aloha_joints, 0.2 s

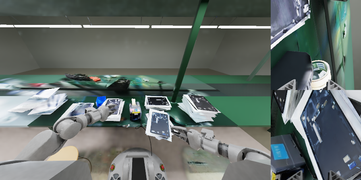R joints -127 -32 35 -126 129 -39 -19, 219 -255 138, 71 49 -51, -42 -29 -86, 29. L joints 106 42 -13 -136 -132 4 32, 365 192 219, 82 -39 -42, 38 -19 91, 34. Base. Camera -119 25 672, 87 0 -50, 0 -100 0
[1.849, 0.738, -0.232, -2.382, -2.312, 0.066, 0.565, 0.29, -2.222, -0.550, 0.608, -2.207, 2.251, -0.679, -0.340, 0.24, 0.000, 0.000, 0.000]

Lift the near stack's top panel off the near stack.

[1.855, 0.733, -0.210, -2.380, -2.291, 0.080, 0.530, 0.29, -2.212, -0.550, 0.604, -2.158, 2.216, -0.720, -0.269, 0.25, 0.000, 0.000, 0.000]
